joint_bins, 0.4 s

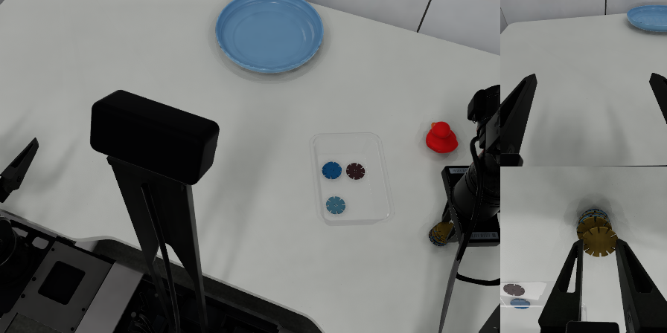R joints 8 104 -70 56 1 75, 255 -292 44, -2 0 -100, -92 -39 2, 29. L joints 0 1 -1 0 -2 3, 123 325 116, 100 -3 -3, -3 -100 -6, 97. Camera -92 -132 690, 45 18 -87, 37 -93 0

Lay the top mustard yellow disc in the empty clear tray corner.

129 128 112 144 128 129 70 128 128 128 128 128 128 255
